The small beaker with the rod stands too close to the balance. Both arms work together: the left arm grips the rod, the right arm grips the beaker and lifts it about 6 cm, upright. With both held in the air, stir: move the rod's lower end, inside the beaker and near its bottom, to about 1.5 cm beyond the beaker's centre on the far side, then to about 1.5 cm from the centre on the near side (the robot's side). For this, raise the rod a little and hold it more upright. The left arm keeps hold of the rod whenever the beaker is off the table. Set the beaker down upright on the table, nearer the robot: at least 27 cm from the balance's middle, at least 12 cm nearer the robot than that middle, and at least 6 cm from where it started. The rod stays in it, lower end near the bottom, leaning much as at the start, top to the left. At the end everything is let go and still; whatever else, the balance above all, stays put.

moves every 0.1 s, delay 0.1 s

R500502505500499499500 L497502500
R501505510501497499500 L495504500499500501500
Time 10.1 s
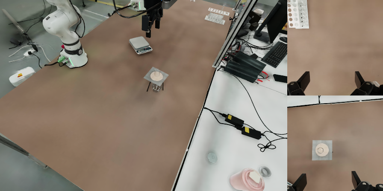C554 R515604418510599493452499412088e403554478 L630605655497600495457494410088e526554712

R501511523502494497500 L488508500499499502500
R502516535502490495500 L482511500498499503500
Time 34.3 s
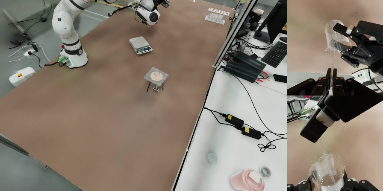C554 R520701618495559581600499507053e446590513 L515678620432564465531482407006e506550711

R494479498 L500475498499505509494
R494484498 L497480497500504506494
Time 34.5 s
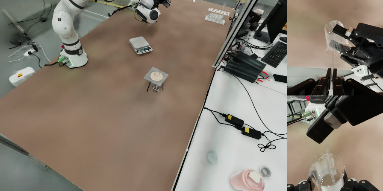C554 R520697618495559581600499507053e445588513 L516675620428561465530483406006e508550711

R494488498 L495484498500503504494
R495493498 L494488498501503502494
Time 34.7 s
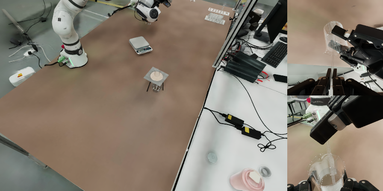C554 R520695618495559581600499507053e444586512 L517673620427559465530482406006e509551711

R495496499 L493490499501503502494
R496497499 L493491500501503502494
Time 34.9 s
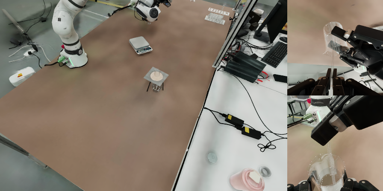C554 R520694618495559581600499507053e444586512 L517672620427558465530482406006e509551711

R496497499 L493492500501503502494
R496497499 L494492500501503502494
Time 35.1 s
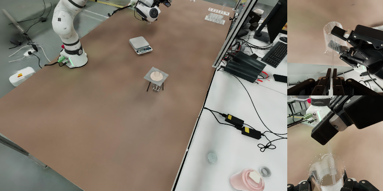C554 R519694618494559581600499507053e443586512 L517672620426558466530482406006e509551711

R497497499 L494492500501502502494
R498498500 L495493499
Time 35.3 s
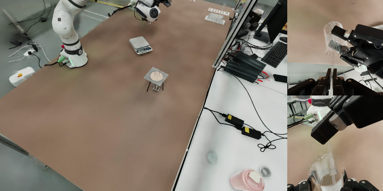C554 R519694618494559581600500508053e443585512 L516672620426558466529482406006e509551711

L497495499
L497497500
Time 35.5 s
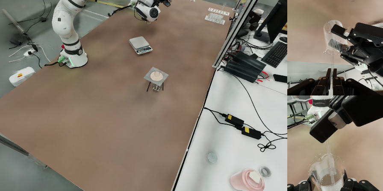C554 R519694618493559581600500508053e443585512 L516671620425557467528482406006e509551711

L498499500
hold
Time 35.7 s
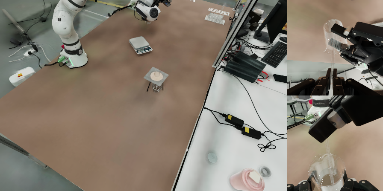C554 R518693618493559581600500508053e443585512 L515670619425557467528483406006e509551711

hold
hold
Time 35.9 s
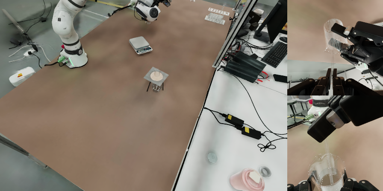C554 R518694618493559581600500508053e443585512 L515670619424557468528483405006e509551711

hold
hold
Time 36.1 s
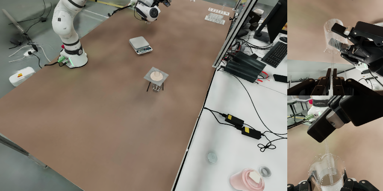C554 R518694618493559581600500508053e443585512 L515670619425557468528484405006e509551711

L501500500500500499494
L502501499500500498494
L503503497500500496494
L504505495500499495494
L505506494500499495494
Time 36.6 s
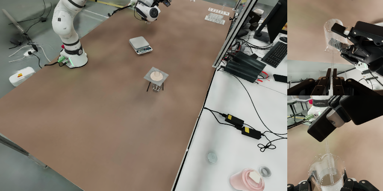C554 R518694618493559581600500508053e443585512 L515670619425558468528483405006e508550711

L505506494500499495494
L504506495500499496494
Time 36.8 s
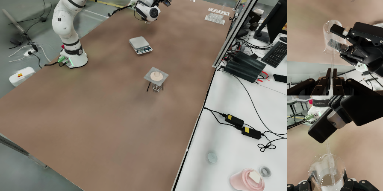C554 R518694618493559581600500508053e443585512 L516670619426559468528483405006e508550711

L503505496500499497494
L503505497
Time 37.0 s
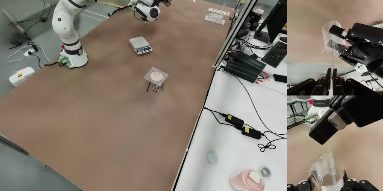C554 R518694618493559581600500508053e443585512 L516671619426559468528483405006e508550711

L503504497
L503504497
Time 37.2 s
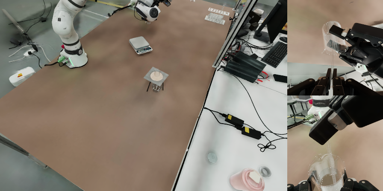C554 R518694618493559581600500508053e443585512 L516671619427560467528483406006e508550711

L501504498
L500503498
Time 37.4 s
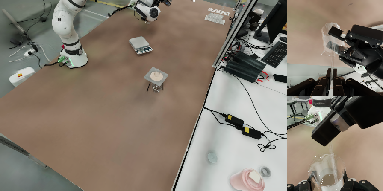C554 R518694618493559581600500508053e443585512 L517671618427560467528482406006e508550711

L499502499
L498502499
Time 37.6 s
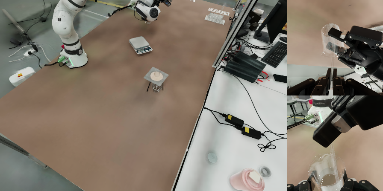C554 R518694618493559581600500508053e443585512 L517671618428561467528482406006e508550711

hold
hold
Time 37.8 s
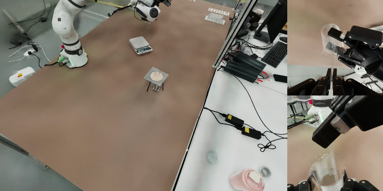C554 R518694618493559581600500508053e443585512 L517672618428561467528482406006e508550711

L499501501501500502494
L499500501501500503494
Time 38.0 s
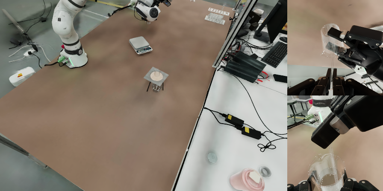C554 R518694618493559581600500508053e443585512 L516672618428561467528482406006e508550711

L497499502503501506494
L495498503504501509494
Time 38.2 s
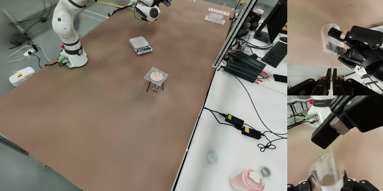C554 R518694618493559581600500508053e443585512 L516672618428561467528483406006e508550711

L493496504505502512494
L494495503505503513494
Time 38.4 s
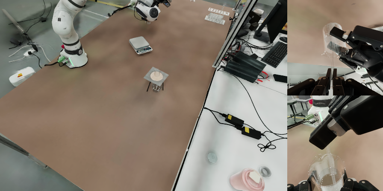C554 R518694618493559581600500508053e443585512 L515672618426560468529486405006e509551710

L497494502504503512494
L499495501503503510494
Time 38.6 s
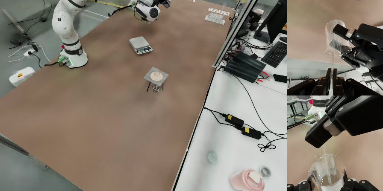C554 R518694618493559581600500508053e443585512 L514672619423557470529490405006e511551709

L500495501502502507494
L500495502501502505494
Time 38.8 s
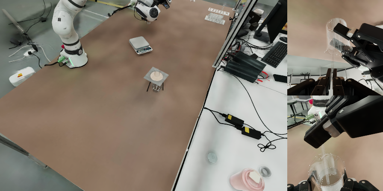C554 R518694618493559581600500508053e443585512 L514672619421555471529492405006e513552708

R502500499 L500495502501502504494
R502499499 L500495503500502504494
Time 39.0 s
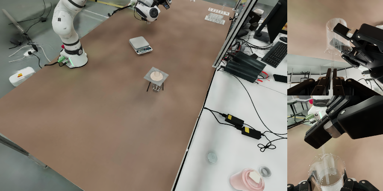C554 R518694618493559581600500508053e443585512 L514672618421554472529493405006e514552707

R502499499 L500495503500502504494
R502499500 L501495503500502503494
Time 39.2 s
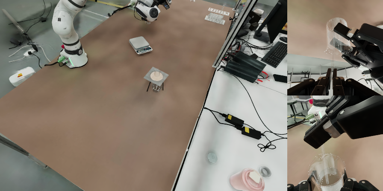C554 R518694618493559581600500508053e443585512 L513672619420553472529493405006e514552707

L502495501
L503496500
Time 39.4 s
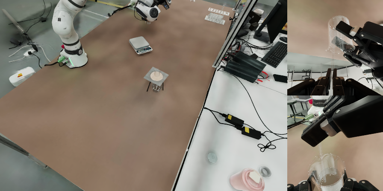C554 R519694618493559581600500508053e443585512 L513672619419552473528494404006e515552707

L502497499
hold
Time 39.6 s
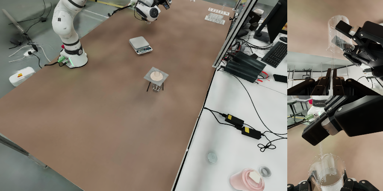C554 R519693618493559581600500508053e443585512 L513671619419552473528494404006e515552707

hold
hold
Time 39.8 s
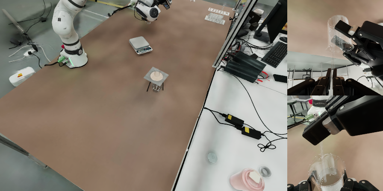C554 R519693618493559581600500508053e443585512 L514671619419551473528493404006e515552707

R498500500 L499500500
R497500500 L498499500499499498494
R487501500 L490498500498499496494
R477502500 L481497499496499493494
R463507499 L467501499496498493494
R453509498 L456505499495498492494
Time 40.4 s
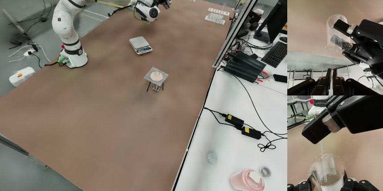C554 R517694618493558581600501508053e443585512 L512670619419552474527493404006e514552707

R458507495 L461508500496497492494
R457510493 L462516502496497493494
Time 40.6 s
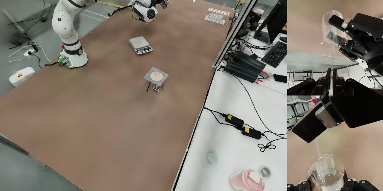C554 R511696620492558581600502508053e442584512 L506670618419553473526492404006e510551708

R457514491 L464522502497497494494
R463513491 L470523502497497495494
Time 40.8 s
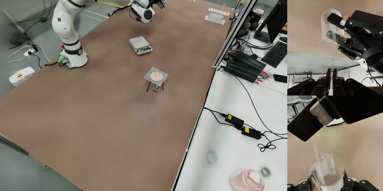C554 R506698620492558581600502508053e441583512 L500671618420554473526491404006e507551709

R467518491 L473528503496498495494
R472521491 L478532503495499495494
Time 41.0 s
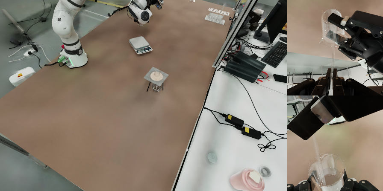C554 R500701619492558581600502508053e441582512 L495674618420554473527491404006e506551709

R481521492 L484533505493500493494
R487521494 L489534506492501492494
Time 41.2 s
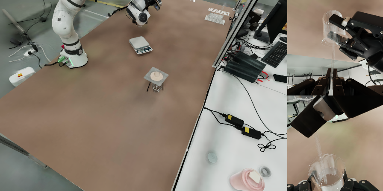C554 R497704619492558581600502508053e441582512 L492677619421555472526489404006e506551709

R493517496 L492529508489503491494
R496513498 L494524509488504490494
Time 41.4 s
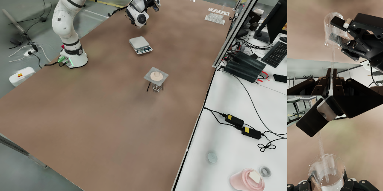C554 R495707618492559580600502508053e441583512 L490681619422556472524485404006e506551707

R498507499 L495520509487505489494
R499503500 L495517509486506487494
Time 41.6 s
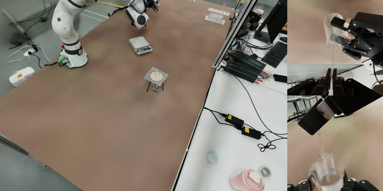C554 R495709617492559580600502509053e442584512 L489683620423556471521480404006e507551707

L496516508486506487494
L497516508486506486494
